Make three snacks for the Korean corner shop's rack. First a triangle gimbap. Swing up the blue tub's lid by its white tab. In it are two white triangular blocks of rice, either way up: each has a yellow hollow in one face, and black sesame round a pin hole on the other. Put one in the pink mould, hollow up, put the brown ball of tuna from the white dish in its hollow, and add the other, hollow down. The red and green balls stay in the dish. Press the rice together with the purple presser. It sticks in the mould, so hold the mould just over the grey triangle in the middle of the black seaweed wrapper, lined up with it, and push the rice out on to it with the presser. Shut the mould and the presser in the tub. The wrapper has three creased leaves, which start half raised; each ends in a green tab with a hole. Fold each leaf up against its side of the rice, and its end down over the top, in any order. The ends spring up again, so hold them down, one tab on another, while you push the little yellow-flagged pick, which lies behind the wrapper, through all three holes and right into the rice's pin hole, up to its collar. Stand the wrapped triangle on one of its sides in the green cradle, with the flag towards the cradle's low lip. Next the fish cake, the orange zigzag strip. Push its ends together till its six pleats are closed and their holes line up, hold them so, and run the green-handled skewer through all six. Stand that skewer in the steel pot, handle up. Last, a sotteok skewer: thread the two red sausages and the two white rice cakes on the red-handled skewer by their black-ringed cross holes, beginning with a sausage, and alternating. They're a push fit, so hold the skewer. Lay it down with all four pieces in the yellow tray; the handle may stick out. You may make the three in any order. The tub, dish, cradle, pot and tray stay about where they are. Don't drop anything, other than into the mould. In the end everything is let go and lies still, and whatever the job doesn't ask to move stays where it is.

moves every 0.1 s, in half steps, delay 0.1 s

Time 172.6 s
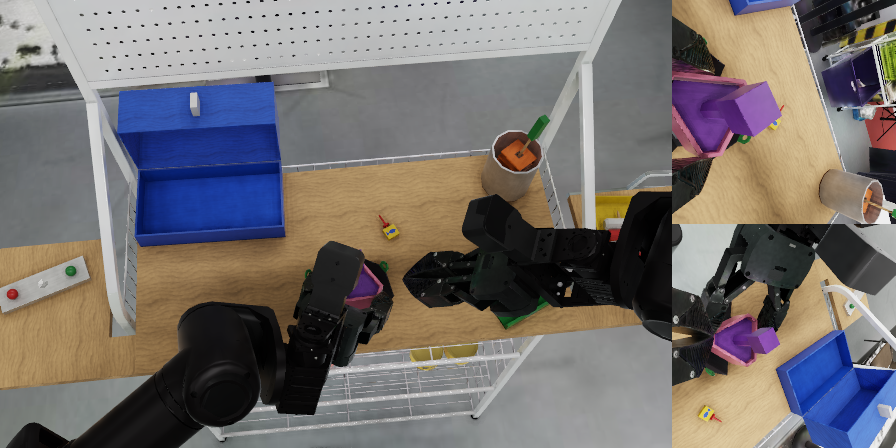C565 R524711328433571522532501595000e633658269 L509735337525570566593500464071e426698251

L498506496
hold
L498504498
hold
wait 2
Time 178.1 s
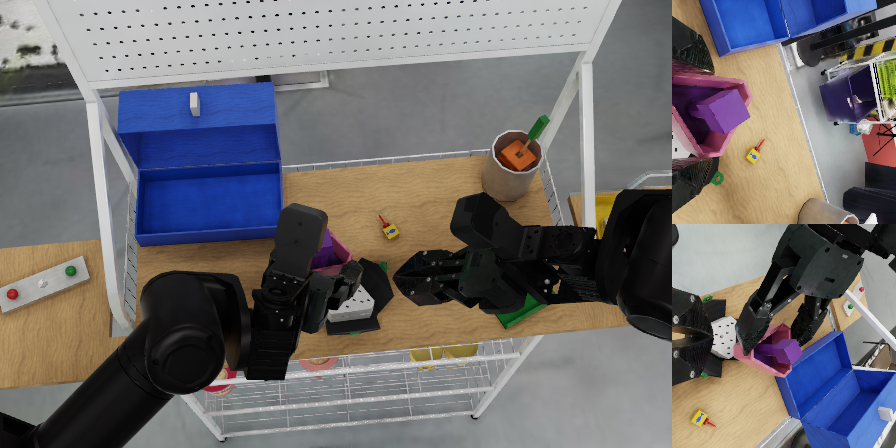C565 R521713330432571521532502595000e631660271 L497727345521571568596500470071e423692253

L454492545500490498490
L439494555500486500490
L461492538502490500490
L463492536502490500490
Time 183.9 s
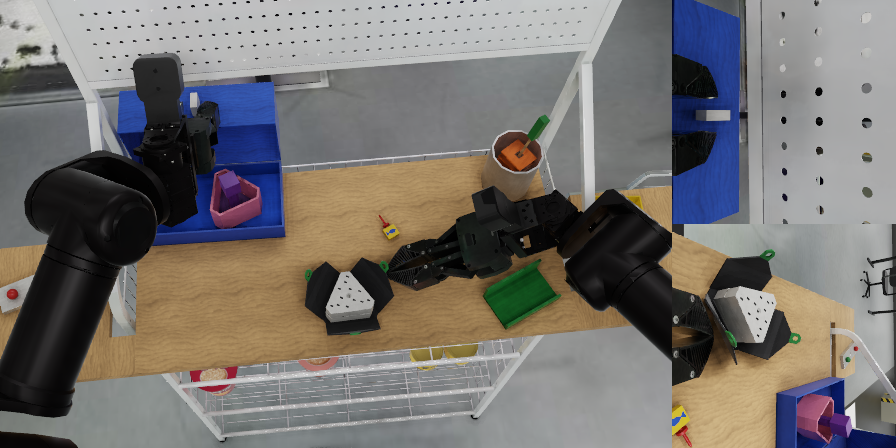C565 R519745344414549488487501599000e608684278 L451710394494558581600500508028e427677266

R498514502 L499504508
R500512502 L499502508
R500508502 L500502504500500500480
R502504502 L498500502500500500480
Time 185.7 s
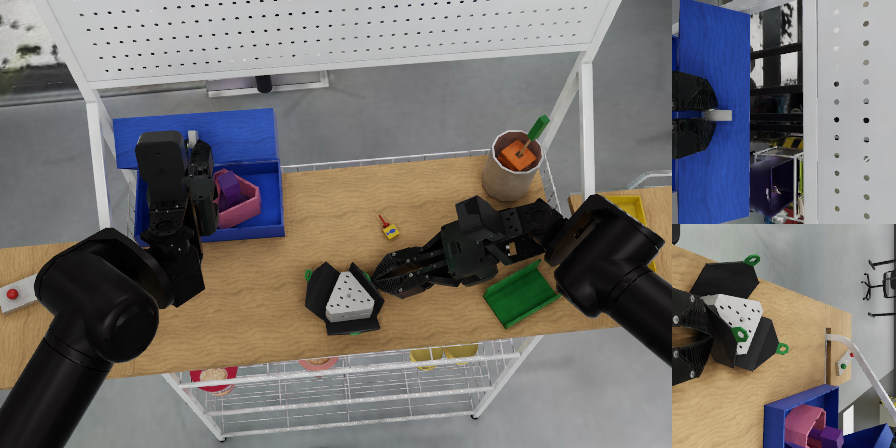C565 R514744340414549488486500599000e610684277 L452712379492544590600500509008e416690248

R489494493 L506530450510500501500
R495496495 L507538455510500501500e492532447
L506546450516502500500
L505544454510502499500
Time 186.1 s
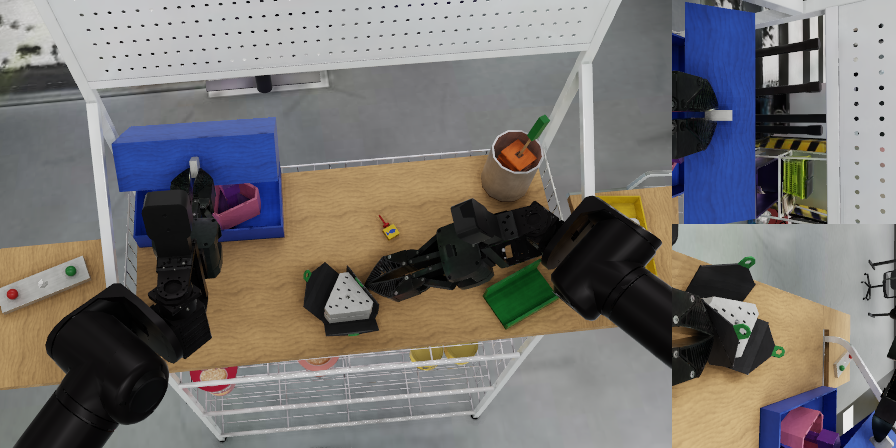C565 R513743339414549488486500599000e610684277 L453716369492533594600501509008e413696237

R502492502 L505548462508500501500
R503488504 L504546468510500501500
R503486506 L506552468508502499500
R502490504 L505538478504502498500
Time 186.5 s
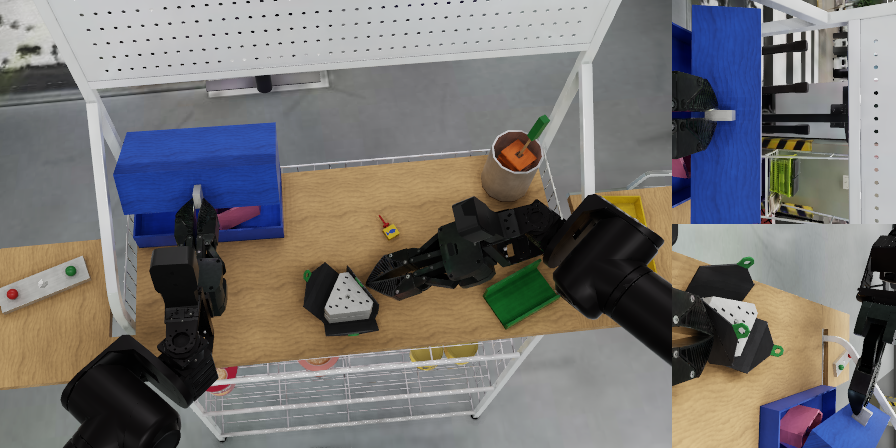C565 R513743339414549488486500599000e611683277 L453724363492525597600500509008e412700228

R502488502 L504536482504500500500
R500488500 L503528488
R500486502 L503530488502500500500
R500488502 L503524492504502498500
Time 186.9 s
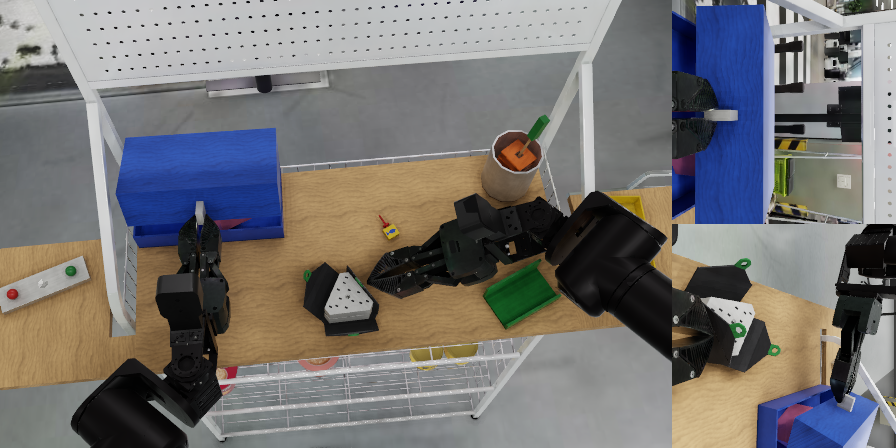C565 R513741339414549488486500599000e612682277 L453729360491521597600501509008e413703224

R500490504 L503524490
R500490502 L503524490500500500500
R500490502 L503520492502500500500
R500490502 L503522492502500500500
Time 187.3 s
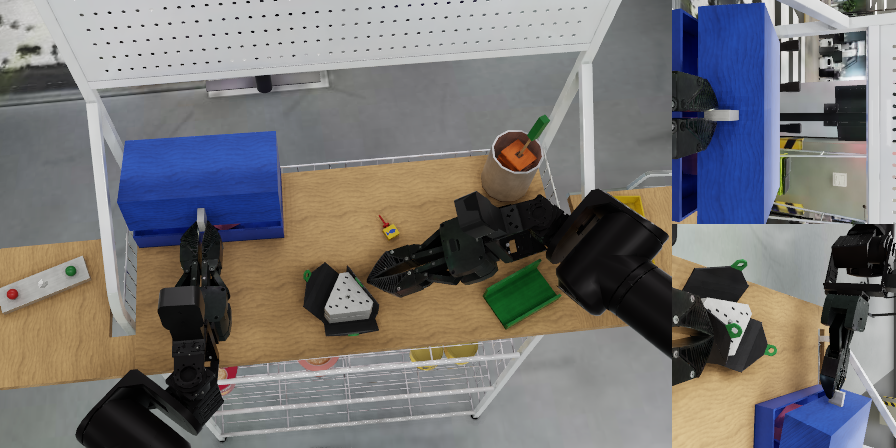C565 R513740339414549488486500599000e612682277 L453732359492518598600500508008e414704223

R500492502 L503518494500500500518
R500494502 L502510496500500500518
R500496504 L502504498500500498514
R500496504 L502506498498502498505
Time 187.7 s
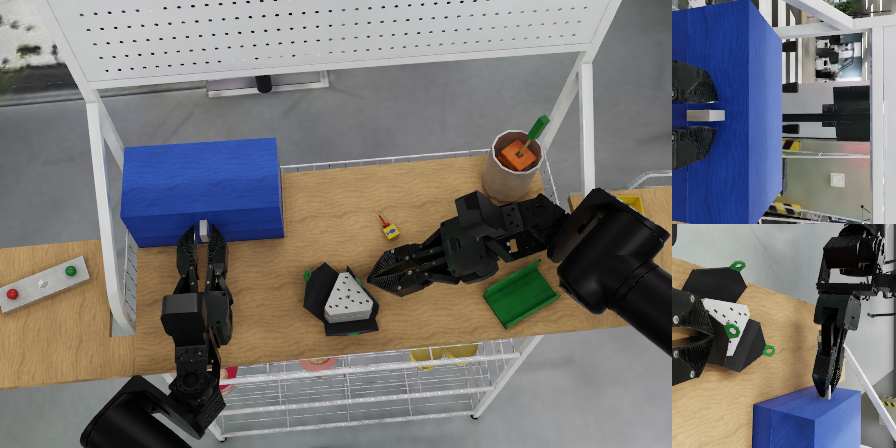C565 R513739339414549488486500599000e612682277 L453734358491517598600501509023e415705222

R500496502 L502506498
Le505506495
Le505506495
L504502498
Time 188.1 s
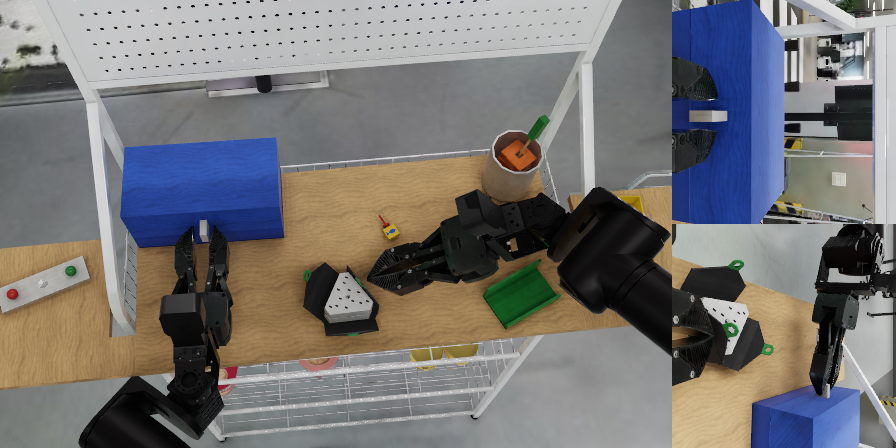C565 R513739339414549488486500599000e612681277 L453734358492517598600500508025e415705222

hold
hold
hold
hold
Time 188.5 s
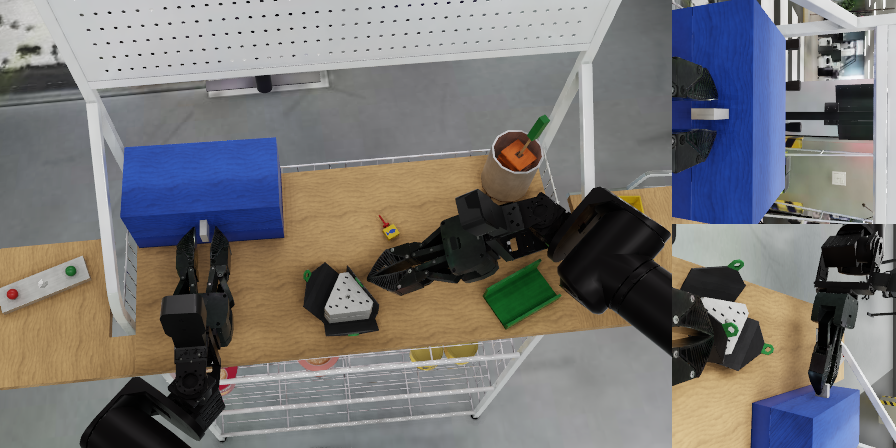C565 R513739339414549488486500599000e612681277 L454735358492518598600500508025e415705221

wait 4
L510496471500508502500
L519494442498516504500
L514498453498512504500
L521502478498520502474
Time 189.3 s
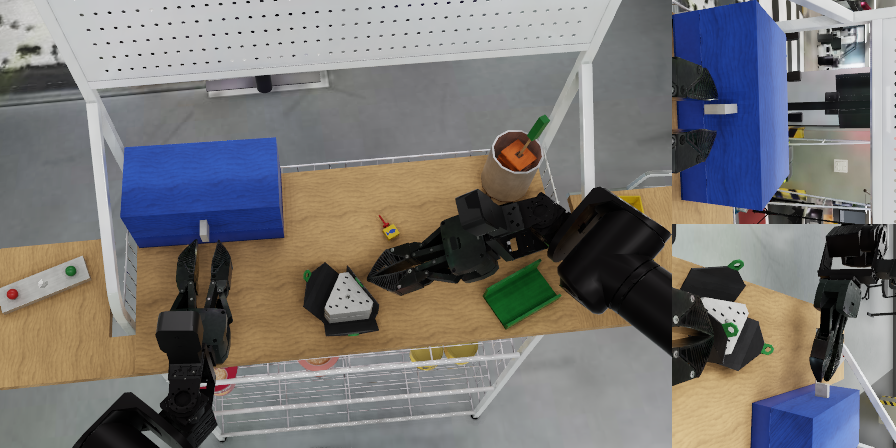C565 R513739339414549488486500599000e612681277 L456734351499519598600502501025e410702217

L528506487496532503474
L521506490493536507483
L525504493493536507500
L521504494493534507500
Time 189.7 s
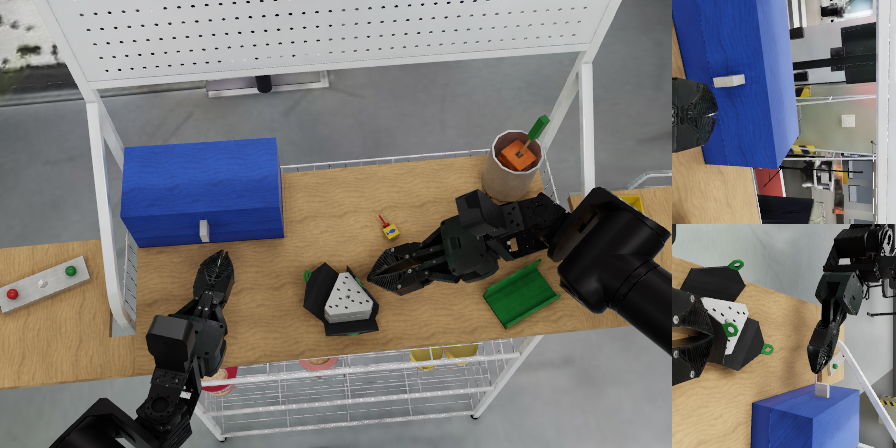C565 R513739339414549488486500599000e612681277 L462735348521522595597504478000e406697216

L521508492493534507500
L519506494493536507500
L519506496493536507500
L514506498495534507500
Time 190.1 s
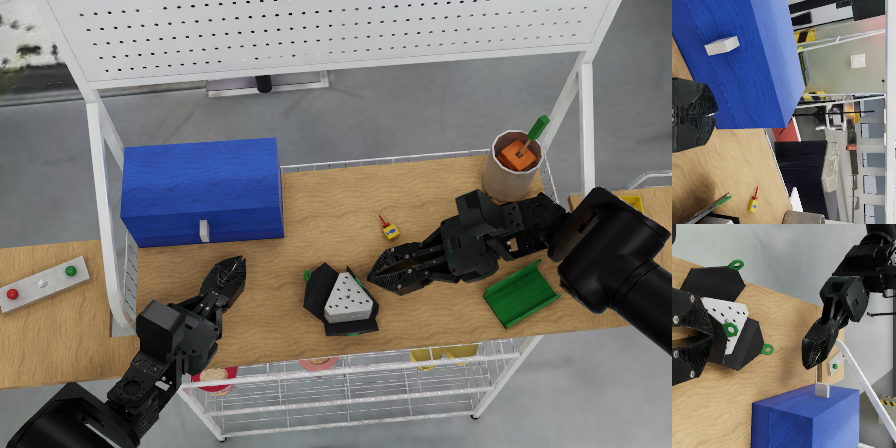C565 R513739339414549488486500599000e612681277 L469736346545528585587506452000e402691218

L517506496495534507500
L517508496493534507500
L518504498493534507500
L518506498493534507500
